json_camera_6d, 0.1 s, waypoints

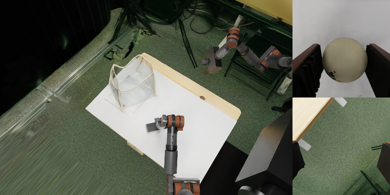R 382 -194 1423, -24 32 92, -4 -95 32, 72. L 65 182 1269, -5 27 96, 98 -19 10, 39. Camera 1252, 0 -47 -88
{"right": {"position": [0.382, -0.194, 1.423], "rotation": [-0.970, -0.037, -0.240, -0.043, -0.947, 0.319], "gripper": 0.072}, "left": {"position": [0.065, 0.182, 1.269], "rotation": [-0.209, -0.944, 0.256, 0.977, -0.188, 0.105], "gripper": 0.039}}

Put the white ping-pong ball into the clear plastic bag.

{"right": {"position": [0.384, -0.194, 1.424], "rotation": [-0.971, -0.037, -0.237, -0.042, -0.946, 0.321], "gripper": 0.072}, "left": {"position": [0.015, 0.009, 1.180], "rotation": [-0.209, -0.978, 0.011, 0.970, -0.206, 0.127], "gripper": 0.036}}
